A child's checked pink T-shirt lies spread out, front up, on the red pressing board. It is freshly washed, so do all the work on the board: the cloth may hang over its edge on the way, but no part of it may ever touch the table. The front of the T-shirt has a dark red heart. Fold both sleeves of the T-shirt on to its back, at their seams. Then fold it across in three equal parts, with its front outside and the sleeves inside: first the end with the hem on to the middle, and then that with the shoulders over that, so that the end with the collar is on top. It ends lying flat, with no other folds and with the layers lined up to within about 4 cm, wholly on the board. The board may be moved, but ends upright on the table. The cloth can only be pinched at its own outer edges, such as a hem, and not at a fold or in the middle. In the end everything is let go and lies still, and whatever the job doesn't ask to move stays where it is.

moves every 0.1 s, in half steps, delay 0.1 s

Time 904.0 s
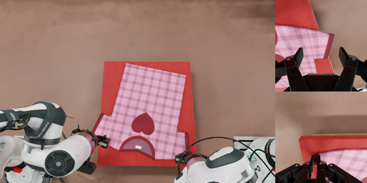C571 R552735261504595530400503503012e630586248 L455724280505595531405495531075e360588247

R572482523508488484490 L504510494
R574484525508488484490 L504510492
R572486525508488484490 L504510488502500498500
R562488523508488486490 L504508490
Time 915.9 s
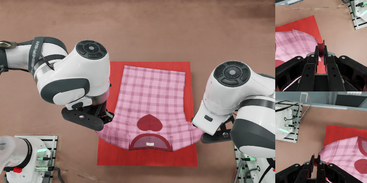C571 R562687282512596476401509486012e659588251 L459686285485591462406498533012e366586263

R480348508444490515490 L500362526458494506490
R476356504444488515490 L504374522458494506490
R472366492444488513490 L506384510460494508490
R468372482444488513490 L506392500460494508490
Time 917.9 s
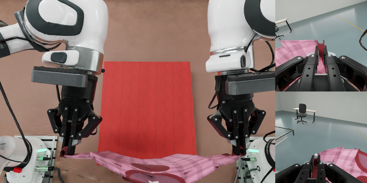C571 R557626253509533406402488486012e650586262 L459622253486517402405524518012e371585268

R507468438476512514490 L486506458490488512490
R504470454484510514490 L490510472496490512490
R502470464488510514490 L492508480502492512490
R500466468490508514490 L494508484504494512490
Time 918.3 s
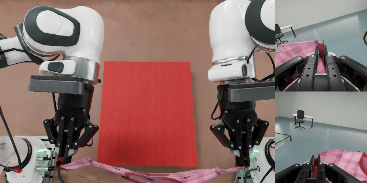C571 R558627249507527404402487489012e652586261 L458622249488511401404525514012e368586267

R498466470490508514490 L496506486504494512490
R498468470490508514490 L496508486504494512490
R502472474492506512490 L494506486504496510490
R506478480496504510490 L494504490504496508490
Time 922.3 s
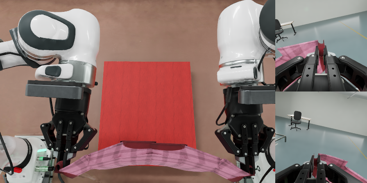C571 R558622245503523403402480493012e658587259 L458623248490512401403519512012e365586266

hold
hold
hold
hold
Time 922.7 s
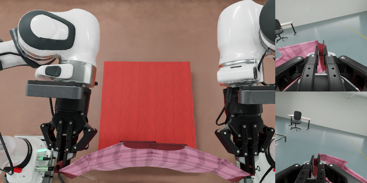C571 R558622245502523403402480493012e658587259 L458623248490512401403519512012e365586266

hold
hold
hold
hold
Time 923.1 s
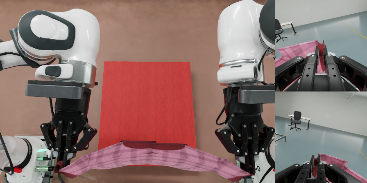C571 R558622245502523403402480493012e658587259 L458623248490512401403519512012e365586266

hold
hold
hold
hold
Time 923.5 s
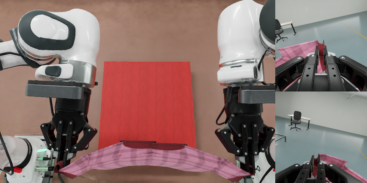C571 R558622245502523403402480493012e658587259 L458623248490512401403519512012e365586266

hold
hold
hold
hold
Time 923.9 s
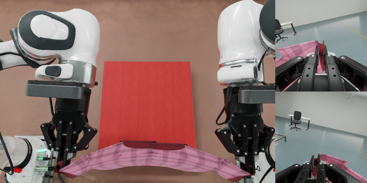C571 R558622245502523403402480493012e657587259 L458623248490512401403519512012e365586266

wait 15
R500510506494506498490 L500508508492494500490
R502518514486510498490 L500516514486488502490
R502534526478518498490 L500530528478480504490
R504544536472524496490 L504540538474474504490
R504556546466532496490 L507550550472466506490
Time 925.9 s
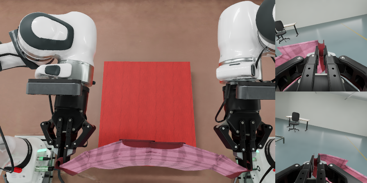C571 R558626249498519402402481498012e657587260 L456627251495506400402518506012e365586267

R501562554464536496490 L513558556470460508490
R497568560462542494490 L517564564470454510490
R493570566460546492490 L519570570468450512490
R491572574458550490490 L519572582468446514490
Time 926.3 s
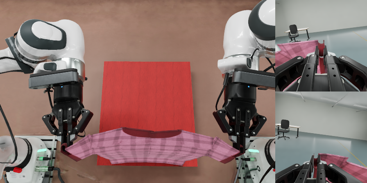C571 R560638259482505402402487517012e655587261 L455638261514494401402513485012e365586268

R491572584458554488490 L519574592468442516490
R491576598456560482490 L519578606466436520490
R493578608456564480490 L519580616466432524490
R493580616454568476490 L519584622466430528490
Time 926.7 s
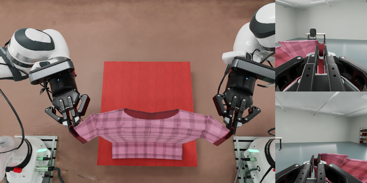C571 R561650274457491410410501543012e651586265 L455650276543482411410499457012e368586271

R493582618454568472490 L517584626464430530490
R493584618452566467490 L515584626462430534490
R493584616448564465490 L515586626460432536490
R493584612446560463490 L513588622458436538490
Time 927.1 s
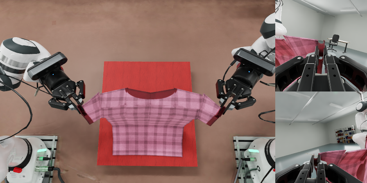C571 R562663292430484431429523567012e647586271 L456663294573479435431479431012e370586274

R495584608444558463490 L511588616454440538490
R497586604442556461490 L509588612452442539490
R497586602440554459490 L507590610450444541490
R499582596438552457490 L505586606448446543490
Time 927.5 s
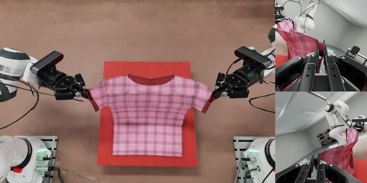C571 R563677309411487456456551574012e643586276 L457677310591484463460453422011e372586277

R501578590438548457490 L501580600448448543490
R501568580442546457490 L501570588450454543490
R501562572444542459490 L501558578452456541490
R499550560448538461490 L503542566456462540490
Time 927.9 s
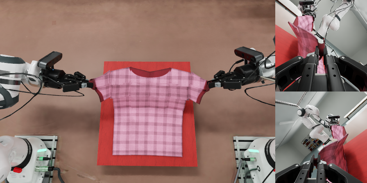C571 R564690322403501478486576564012e642587278 L457691325599502486492430430011e370586275

R495540550450536463490 L505532558458464538490
R494528544452532465490 L505526554458468536490
R494520542454530466490 L505524552460472534490
R494516542456528468490 L505524552460474534490
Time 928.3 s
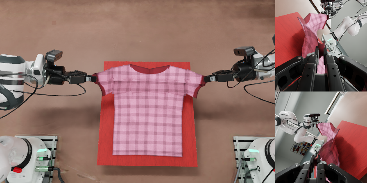C571 R564700331403519488511588547012e642586276 L457698333598521497516418445011e367586271

R494514546456526470490 L507526556462478534490
R491512548458524470490 L511526558464480534490
R489516548460522470490 L513528556466482532490
R488518544464518470490 L513532550468486534490
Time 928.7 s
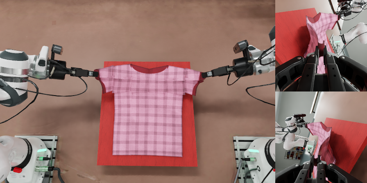C571 R564704338406533492530591528012e642586274 L458702340593537501534414461011e368586269

R488520538466516468490 L514538546470490536490
R488524530470512466490 L514540542474492538490
R488528524472510464490 L516540538478494538490
R488530518478508464490 L516538532482494538490
